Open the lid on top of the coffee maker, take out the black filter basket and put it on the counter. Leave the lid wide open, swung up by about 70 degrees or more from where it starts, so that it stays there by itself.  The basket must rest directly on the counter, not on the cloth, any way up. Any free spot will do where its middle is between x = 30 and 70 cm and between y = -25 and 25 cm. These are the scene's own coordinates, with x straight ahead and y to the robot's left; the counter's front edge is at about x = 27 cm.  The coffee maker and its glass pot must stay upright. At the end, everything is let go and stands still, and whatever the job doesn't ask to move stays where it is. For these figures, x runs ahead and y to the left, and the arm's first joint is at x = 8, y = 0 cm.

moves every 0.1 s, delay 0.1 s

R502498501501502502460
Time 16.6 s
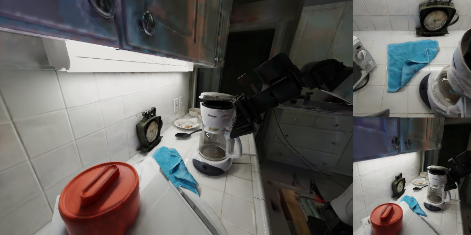C520 R550552351432566533544501590073

R503495503502505504460
R507490506505510508460
R511488510507514512461
R513486513508518514482
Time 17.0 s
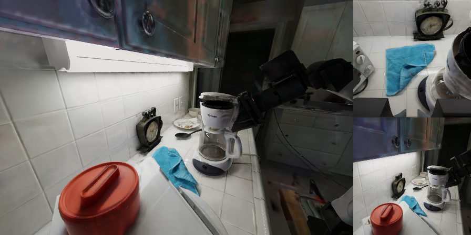C520 R551549352430561538548500588009

R512484515509519515500
R510481516511520515500
R509483518512521515500
R510484518512522514500
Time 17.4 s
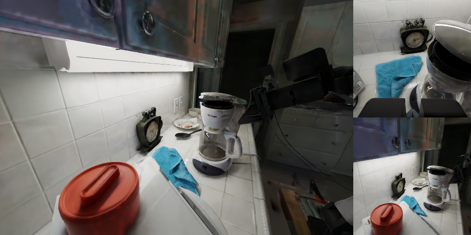C520 R556543354430545555562500579000

R511483519513522514500
R512481520514523513500
R513481520514523513500
R510487516510518509500
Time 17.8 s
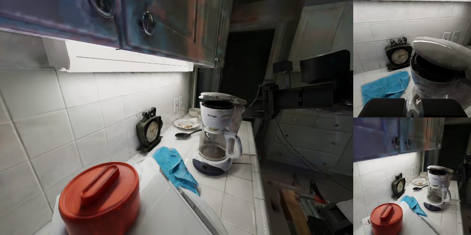C520 R559538358437527573575499566000

R506494512506512505500
R503499508503507501500
R500504505502504499500
R499508503501502498500
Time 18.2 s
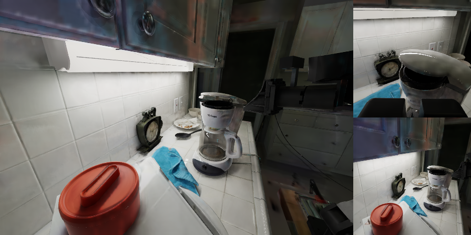C520 R561533361444516581582502557000

R499509502500501497500
R499509501500500497500
R499505500
R499504500
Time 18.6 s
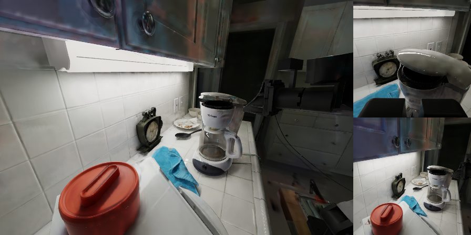C520 R560535361445516582583501556000

R500502500
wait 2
R497498505
R493496511501501500500
R486492522502501501500
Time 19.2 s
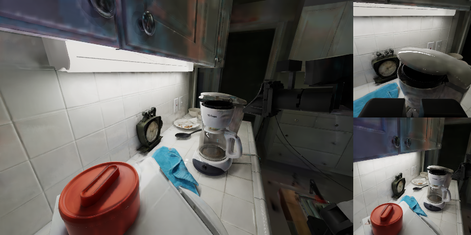C520 R560536362445517582583500555000

R479488532504501503500
R478486536505499505500
R478486535505498506500
R482481531506497507500
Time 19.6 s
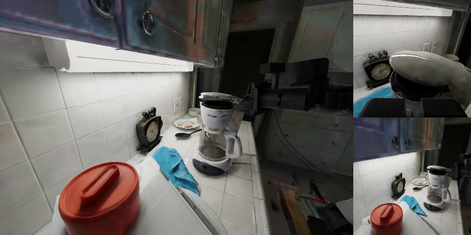C520 R557536372449516585586498552000

R483477529506496507500
R490467521506497506500
R496457514506497506500
R504449513506498506500
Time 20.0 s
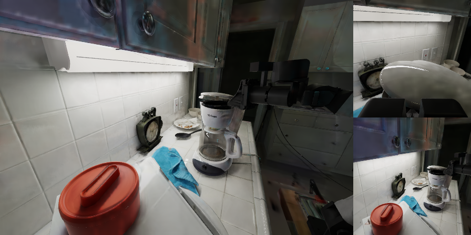C520 R553533381449511585586499552000

R510447517506499505500
R516451525505501503500
R518457531504501501500
R521465537504501500500
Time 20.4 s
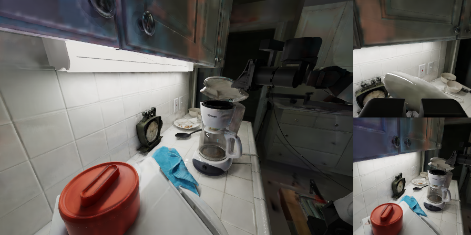C520 R558514387450500587587502550000

R522470542503501500500
R521480541502500499500
R517487539502499499500
R513494533501498499500
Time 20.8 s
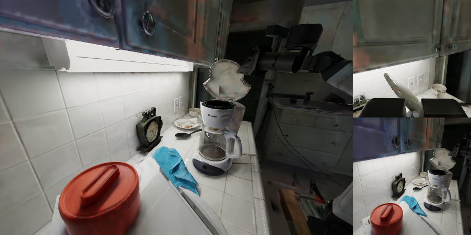C520 R567502401455493589589502545000

R512498533501497499500
R513497535502498500500
R512497531502498501500
R510497529503498502500
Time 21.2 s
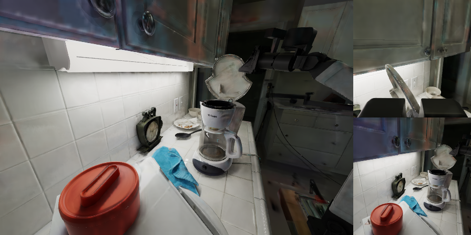C520 R574501412457492590590500543000

R508496525504498502500
R508494523505498503500
R505494517504498503500
R503497516503498503500
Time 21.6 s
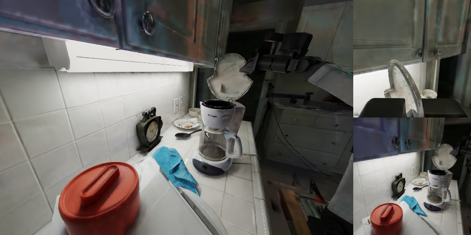C520 R579501420458489590591500542000

R502500515502498502500
R502503516
R502505517
R502506516
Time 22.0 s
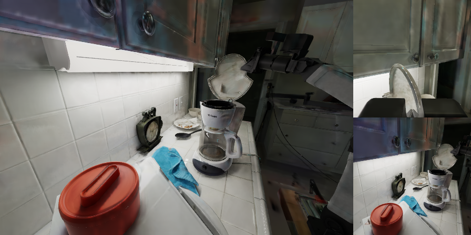C520 R580499422458486590591499542000

R501505515499499502500
R502503514
R502500511501499503500
R501498509501499502500
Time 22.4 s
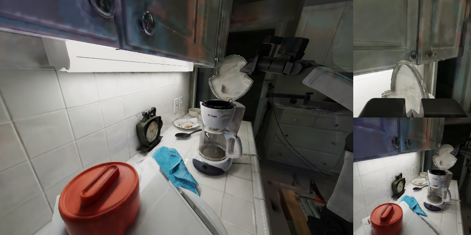C520 R581502426459487590591499542000

R500499507
R499501506
R499501506
R499501506
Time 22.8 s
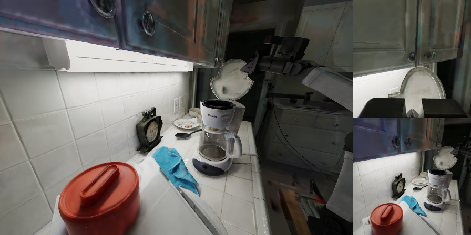C520 R582501426459485590591499541000

R499501506
R499501505
R499499502
R500496499
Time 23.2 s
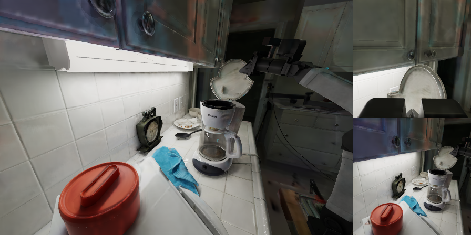C520 R581503428458487590591500542000

R501494497
R501495498
R500498499
hold
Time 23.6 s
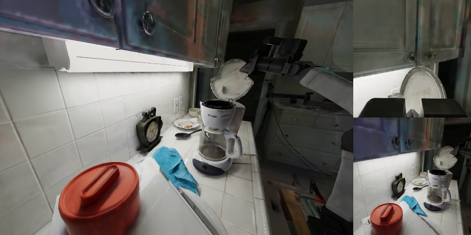C520 R581501428458485590590501543000

hold
R497507493497500500531
R494512486494501499531
R490521475490501498526
R487528465486502497505
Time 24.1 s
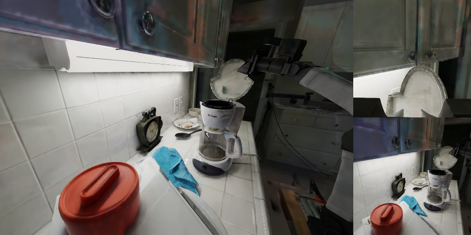C520 R580502427458487590590501543030

R487531458483503496500
R495523468487504497500
R498527470486505496500
R498534470484505495500
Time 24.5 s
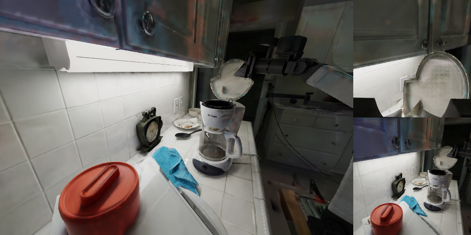C520 R574507416457497590590504544033

R495541465481505495500
R495534470484504495500
R498533469484505495500
R499534468484505495500
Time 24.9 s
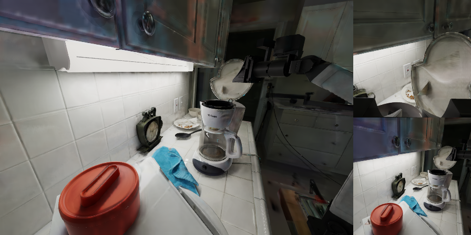C520 R570514408457510590590507542033

R498534464483505495500
R499527467486504496500
R503525470487505496500
R505521474489505497500
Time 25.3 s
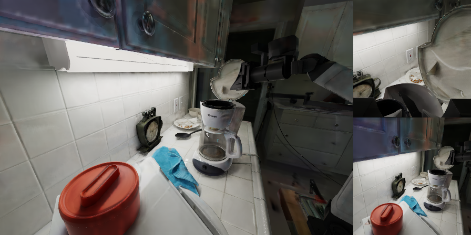C520 R565523400459524588591510540033

R506517475490504497500
R505513477492503498500
R506510480494503498500
R506507482495503498500
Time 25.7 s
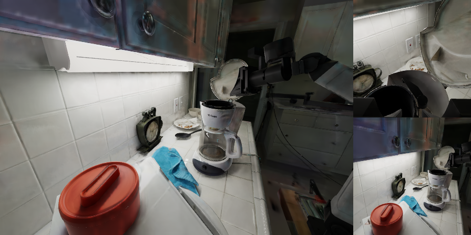C520 R564528395461532586592512537033

R506506483496503498500
R507505484496502498500
R507505485496502498500
R506505485496502498500
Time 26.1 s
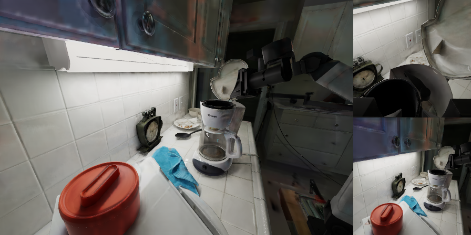C520 R563530392462536585593512536033

R506503487497502499500
R506502490
R507502493
R507501494
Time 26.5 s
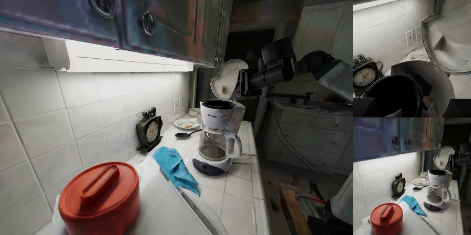C520 R563531390463538585593513535033

R507501494
R507501494
R506500494
R505499495
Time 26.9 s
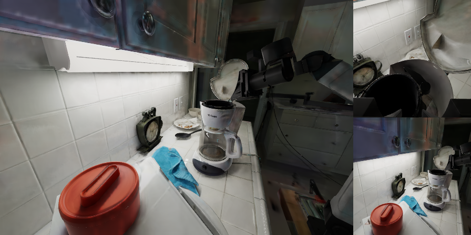C520 R564531389464539585593513534033

R503499496
R502500498
R500501500
R499502501
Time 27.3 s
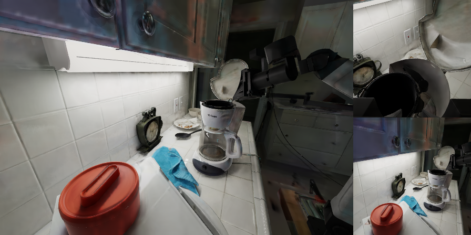C520 R565530388464539585593513533033

R499503501
R498503501
R499502501
R499502501
R498502501
R499502501
R499502501
R499502501
R499502501
R499502501
R499502501
R499502501
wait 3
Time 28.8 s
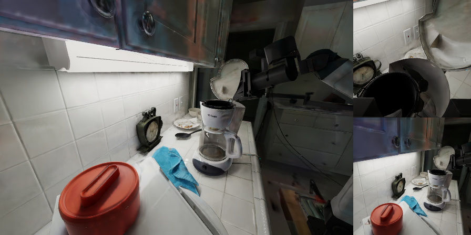C520 R565531388465539585593512533033

R498502507499501500500
R497505513498502501500
R494508520497503502500
R495507524497504503500
R495503523498504505500
R495497519500503506500
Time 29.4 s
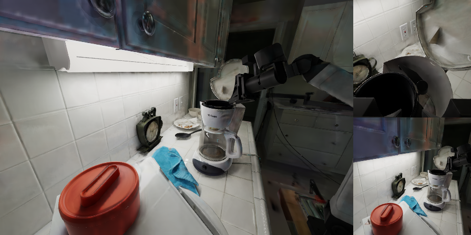C520 R564536394468544584595512530033

R495495514501502506500
R495493512503501506500
R495493511503500505500
R495495511503500504500
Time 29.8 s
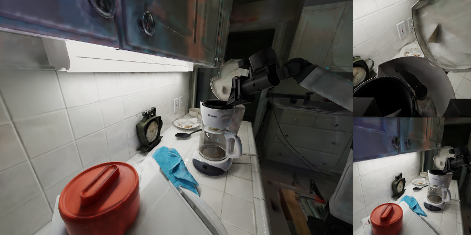C520 R563538398469544584595515528033

R495499511502500503500
R494503511
R495503510
R496501508
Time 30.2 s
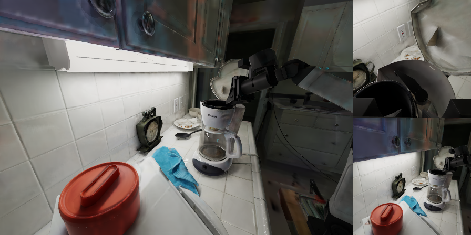C520 R562538399469543585595516527033

R497498507
R498497506
R498497505
R499498504
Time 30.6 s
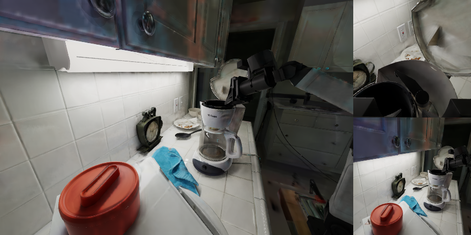C520 R562539400468543585595516527033

R499499503
hold
hold
hold
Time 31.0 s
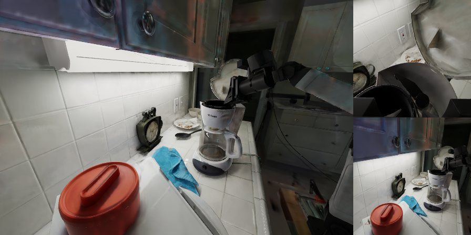C520 R561538401468542585595517527033

hold
R500500499500500500468
R500500499500500500468
R500500499500500500482
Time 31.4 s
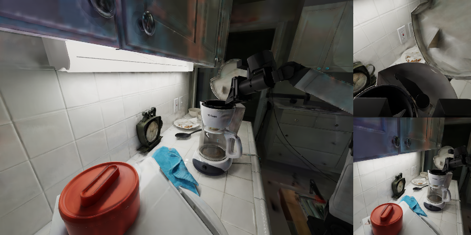C520 R561538401468542585595517527012

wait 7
R500495499
R500491499502499501496
R500481497505499502496
R500470496507498503496
R500459495510497504496
R500450494513497505496
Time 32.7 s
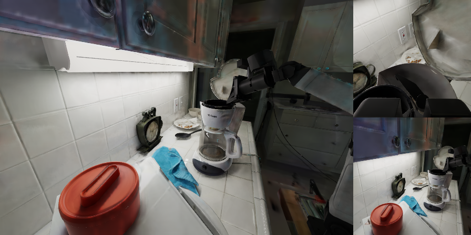C520 R561536401467540586594517528005

R499449492513496505496
R498450491514495505496
R498446491515495506496
R498446490515494506496
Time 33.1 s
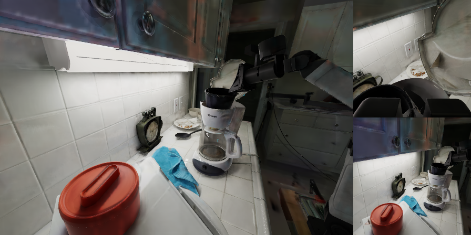C520 R561523400463528588593518533005

R498457492512496505496
R498471495509497504496
R498486498505498502496
R498492499503499500496
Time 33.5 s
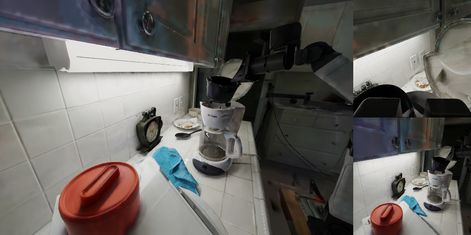C520 R561513398459518589591518538005

R499492498
R499491498
R499491499
R500492499
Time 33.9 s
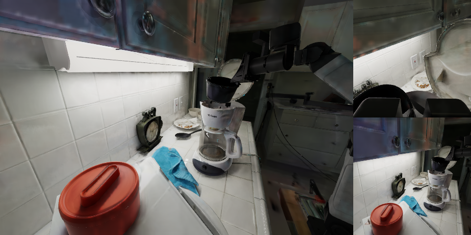C520 R560513398458518589590517539005

R501494500
R500497500
hold
hold
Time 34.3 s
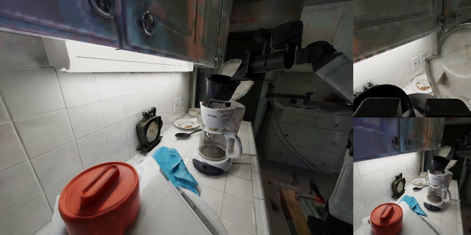C520 R560511397458516589590517540005

R498500492499497500496
R497501485499494500496
R495500470498489500496
R495499458498484499496
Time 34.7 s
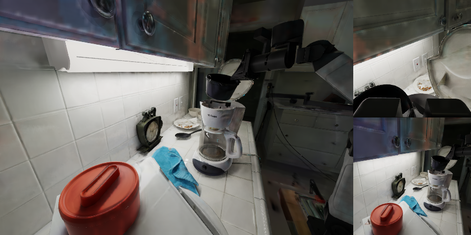C520 R559511396455516588589517542005

R497496453498483499496
R499496449498482499496
R499499448497482498496
R498504451497483497496
